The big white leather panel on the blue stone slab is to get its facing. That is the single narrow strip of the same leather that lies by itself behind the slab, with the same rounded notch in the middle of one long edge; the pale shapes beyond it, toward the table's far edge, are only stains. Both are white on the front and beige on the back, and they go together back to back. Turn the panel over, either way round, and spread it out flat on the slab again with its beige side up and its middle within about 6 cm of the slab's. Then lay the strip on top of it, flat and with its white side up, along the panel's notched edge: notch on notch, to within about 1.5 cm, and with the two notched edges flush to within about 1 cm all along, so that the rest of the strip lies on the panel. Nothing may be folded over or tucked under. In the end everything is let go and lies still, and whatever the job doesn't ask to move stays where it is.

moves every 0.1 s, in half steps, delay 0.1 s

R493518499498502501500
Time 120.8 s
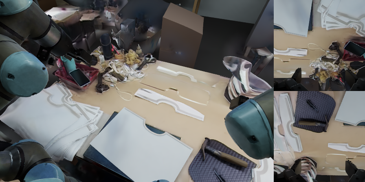C546 R586604324520588543408502539087 L446599385520586548408499539088

R483534496494502502500
R464576491487506505489
R449604486484508509489
R437632485480510510480
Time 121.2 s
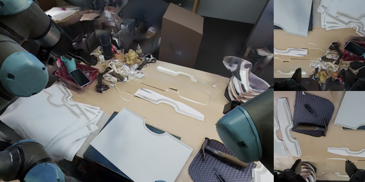C546 R582613323519591538409502541082 L446599385520586548408499539088

R435634484480510510490
R435638484479510511482
R434638482479512513491
R435638484479512513483
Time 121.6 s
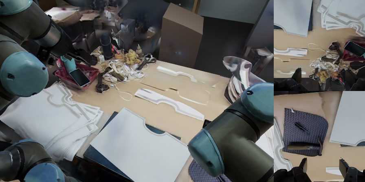C546 R570637320515596525412501547063 L446599385520586548408499539088

R435638484481512512491
R435638484481510512483
R434640482482512514490
R435634484480510515483
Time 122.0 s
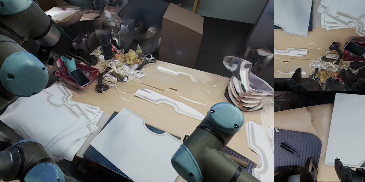C546 R558663317508599512415501553046 L446599385520586548408499539088

R437630485482512514491
R454596489487508510489
R468568490492506506500
R485528495
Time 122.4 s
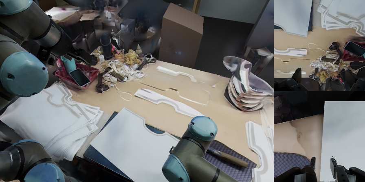C546 R548684314501600502419500559031 L446599385520586548408499539088

R493514499
hold
hold
hold
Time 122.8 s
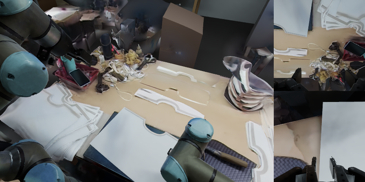C546 R547687314500600500419500559029 L446599385520586548408499539088

hold
R502508499
R502518499
R502540499
R502552499
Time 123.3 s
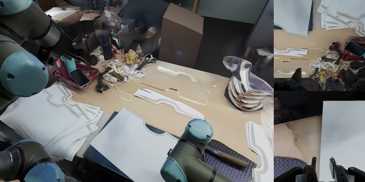C546 R547689314500600501419500559029 L446599385520586548408499539088

R501554497
R501546497
R499530498
R500520500
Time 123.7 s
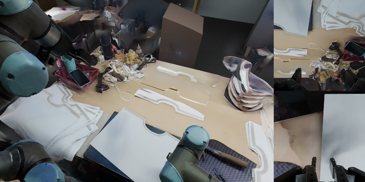C546 R547698314500600500419500559029 L446599385520586548408499539088

R500508500500500500470
R500506500498500501470
R499502498498500501470
R499502498500500500485
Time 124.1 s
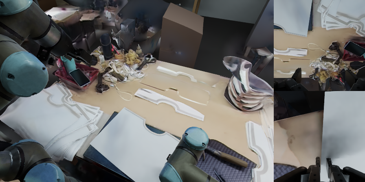C546 R547699314500600500419500559012 L446599385520586548408499539088

R500500500500500500490
R500500500500500500490
R500500500500500500490
hold
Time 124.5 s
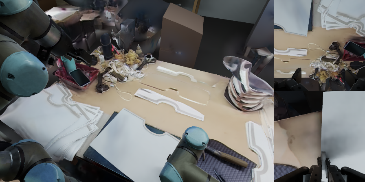C546 R547699314500600500419500559009 L446599385520586548408499539088

hold
hold
hold
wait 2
R502482499 L487500510
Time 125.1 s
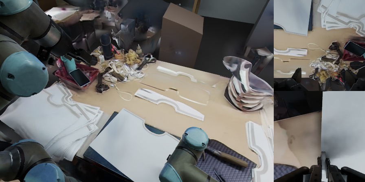C546 R547699314500600500419500559009 L446599385520586548408499539088

R504464500500498500490 L472502522498500501500
R512416502500496500490 L440502549494500502484
R513384501500494500491 L418502568493500503484
R518352501502494499491 L396502584491500504472
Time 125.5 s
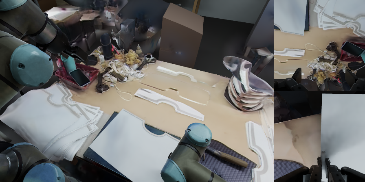C546 R548690314500600500418500558009 L439600390519587546408499539080

R517350499500492500491 L393504587491500504486
R520346501500492500491 L390504589491500504475
R517348499500492500491 L390506589491500504486
R519348499502494499491 L392504585490500502476
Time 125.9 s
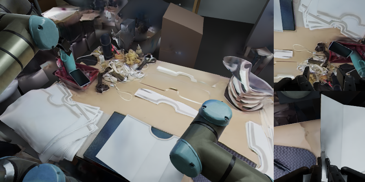C546 R551663314500600499416500554009 L420600406517590541408499539053

R517348499502494499491 L398504583490500502487
R519348499500494500491 L424504562494500502484
R517350499500492500491 L447504544496500502494
R519350499500492500491 L477502518
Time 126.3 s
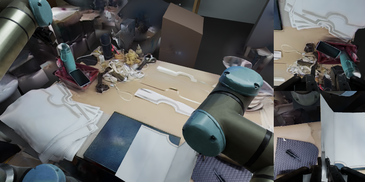C546 R555635313500600500414500551009 L403601419515592536408500539032

R518350501502492499491 L490500508
R518348501500494500491
R517348499500492500491
R510352502499492498491
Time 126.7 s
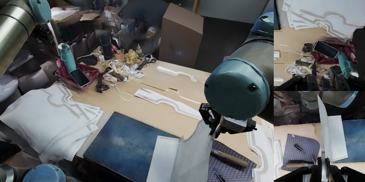C546 R558607313500600500412500547009 L401601421515592536408500539030

R503356507498492496491
R461448525497496493491
R425536539495498487491
R396604547494498485491
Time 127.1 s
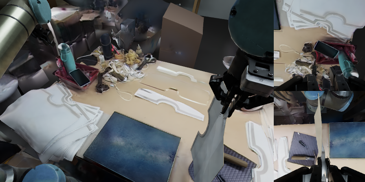C546 R555589316503600499410503543009 L401601421515592536408500539030

R399600548494498485491
R399600548493500488491
R397596549493500488491
R393594551495500487491
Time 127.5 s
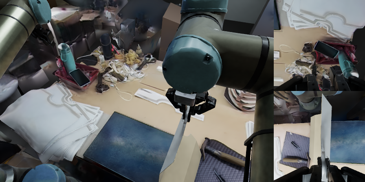C546 R536608325511599494410513542009 L401601421515592536408500539030

R390592552495500489491
R388590553495500489491
R388586553495500489491
R388584553495500487491
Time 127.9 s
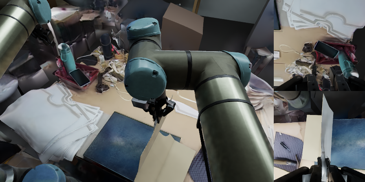C546 R516624334519598491412521542009 L401601421515592536408500539030

R388584553495500489491
R386584554495500489491
R388584553495500489491
R388582553495500489491
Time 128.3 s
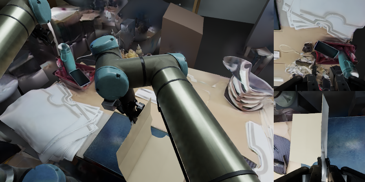C546 R495640344526596488413528541009 L401601421515592536408500539030

R390580552495500489491
R391578551495500489491
R393578551495500489491
R395578550495500489491
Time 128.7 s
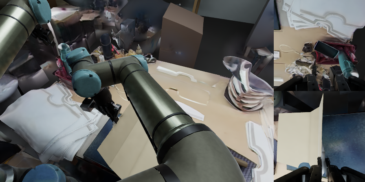C546 R475655353533593485416536540009 L401601421515592536408500539030

R395578550495500489491
R404578544494500490491
R413578540494500490491
R428578534495500489491
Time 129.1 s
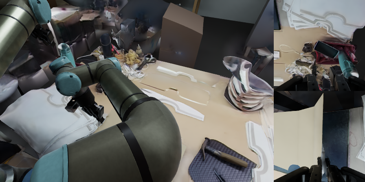C546 R457669362539590481418543539009 L401601421515592536408500539030

R437578530496500491491
R449576523496500491491
R456572518497500493491
R469568513497498493491
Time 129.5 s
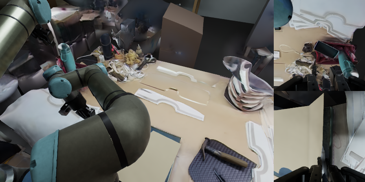C546 R446683367544587479421549537009 L401601421515592536408500539030

R476566510
R484554509498500496514
R485544506
R491522504499500498518
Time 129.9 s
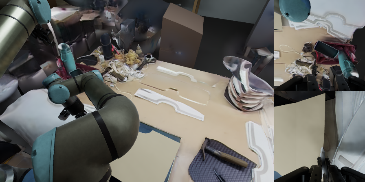C546 R442694369547586478423552536012 L401601421515592536408500539030

R494510502500500500511
R493468503503500507507
R489438505508500514500
R489432505509500516500
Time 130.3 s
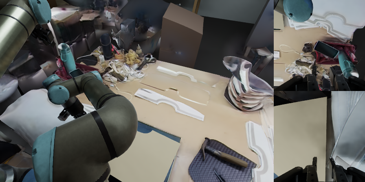C546 R441693370545587478422550537028 L401601421515592536408500539030

R492450506507500512500
R496478502502500506500
R498488501
hold
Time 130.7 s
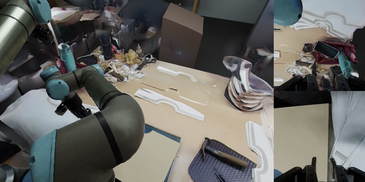C546 R440685370539590481419543539030 L401601421515592536408500539030

hold
hold
R506494510502512504500
R514488518503524507500
R533472538511554515500
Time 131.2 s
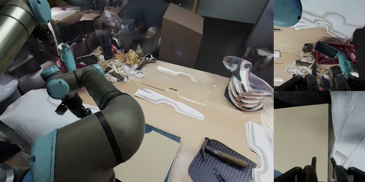C546 R440685371538590480420543542030 L401601421515592536408500539030

R546460553517576519500
R558454567524596521500
R559458571525598518500
R564468575524602512500
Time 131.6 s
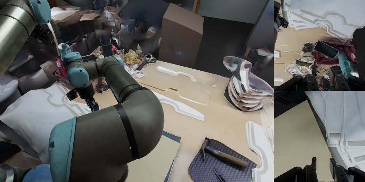C546 R448678381516596477446528579030 L401601421515592536408500539030

R566478577523602508500
R570494579519604503500
R571502579515604500500
R573512582510606498500
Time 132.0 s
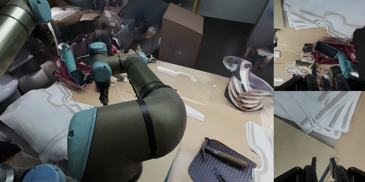C546 R461675395499599487506513599030 L401601421515592536408500539030

R573520582507606497500
R574524584507604495500
R574522584507604495500
R576524584506604493500
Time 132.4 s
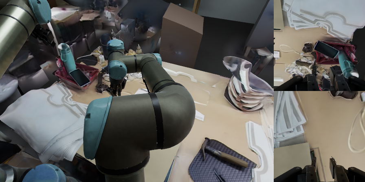C546 R474678410495600494567508574030 L401601421515592536408500539030

R576524585505606491500
R574526586502606490500
R574530586501606493500
R570544586500602496500
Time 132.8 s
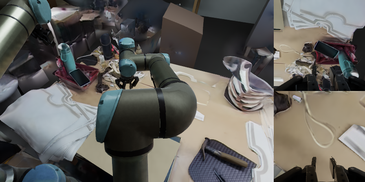C546 R488682426498600499599502516030 L401601421515592536408500539030

R567556585498598496500
R548552564499572498500
R532540545500550500500
R512520519500520500500
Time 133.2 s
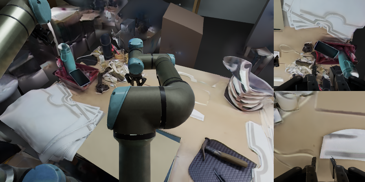C546 R498691440500600500592500462030 L401601421515592536408500539030

R506508510500508500500
hold
hold
hold
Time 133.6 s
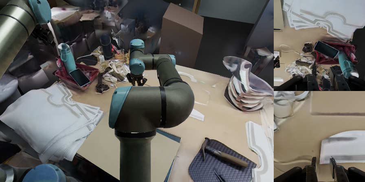C546 R499692442500600500590500456030 L401601421515592536408500539030

hold
R500512500
R500520500
R501540502
R501552502
R501554502
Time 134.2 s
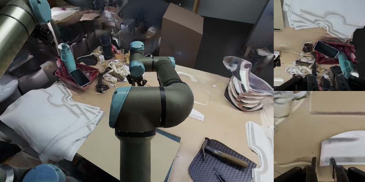C546 R499697442500600500590500456030 L401601421515592536408500539030

R500544500
R500530500
R499522498
R500510500500500500470
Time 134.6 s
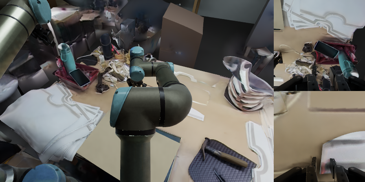C546 R499704442500600500590500456030 L401601421515592536408500539030

R499506498500500500470
R500502500500500500470
R500502500500500500485
R500500500500500500491
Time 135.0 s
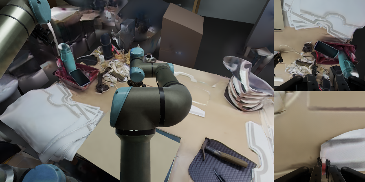C546 R499705442500600500590500456009 L401601421515592536408500539030

R500500500500500500491
R500500500500500500491
hold
R498498490500492500491 L510508502498500501500
R495494478500482500491 L519516503
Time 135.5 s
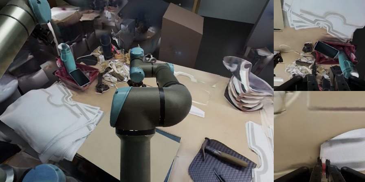C546 R499705442500600500590500457009 L401601421515592536408500539030

R493488451500460500491 L544536508493502503500
R489482431500444500491 L560552510489504505500
R498486412500432500491 L578562511487504505500
R507492406500430500491 L578566511487502505500
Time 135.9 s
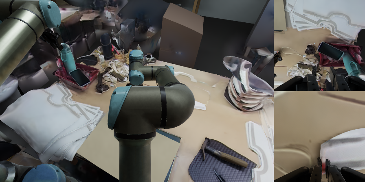C546 R498704432500600500598500482009 L409608422514594531408500540030

R527496402500430500491 L581566512488502507500
R538496402500428500491 L581568512488504507500
R555494402502428499491 L581568512487504505500
R563496401502428499491 L581568512487502505500
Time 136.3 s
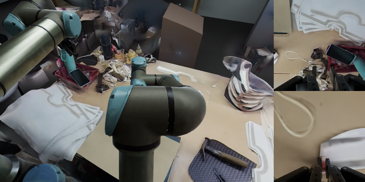C546 R503703414500600499596500527009 L424619424511597524409500542030

R580496404500430500491 L579568513487502505500
R586498408500430500491 L581568512488502507500
R597496415500428500491 L581568512487504505500
R602496417500428500491 L581566512488504507500
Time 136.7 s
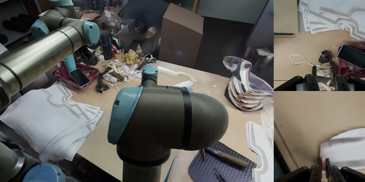C546 R518703397500600500575500567009 L439632427507598516410500544030

R610496425500428500491 L579566513487504505500
R614498429501430502491 L579566513488502507500
R616498441501428502491 L577570514489502505500
R617498448500428500491 L577572514490502506500
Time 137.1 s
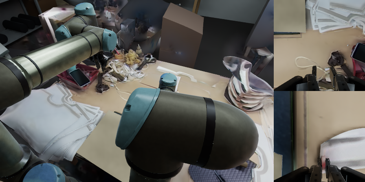C546 R538703383500600500537500593009 L453644429504600508411500545030

R615498459502428499491 L573574515491502504500
R613498464502430499491 L571576514491502504500
R607498477500428500491 L567580516494502502500
R602498486500428500491 L565582516495502504500
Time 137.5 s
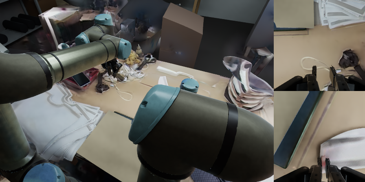C546 R559703376500600500492500600009 L467657431501600502412500547030

R593498500500428500491 L561584516
R587500507500430500491 L556588516
R573500520500428500491 L554588517
R565500527500428500491 L552592515
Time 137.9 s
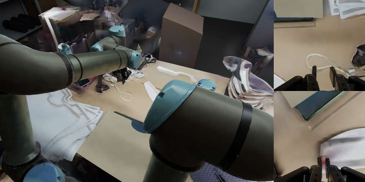C546 R576702376500600500449500586009 L478673434500600500412500547030

R548506537500430500491 L550588516
R537510543500434500491 L549586514
R521512535500450500491 L537566511
R513510527500466500491 L527546508
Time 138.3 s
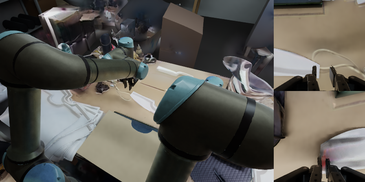C546 R584704382500600500417500556009 L487688437500600500412500547030

R505506511500486500491 L510520504
R500502506500494500491 L505508502
hold
hold
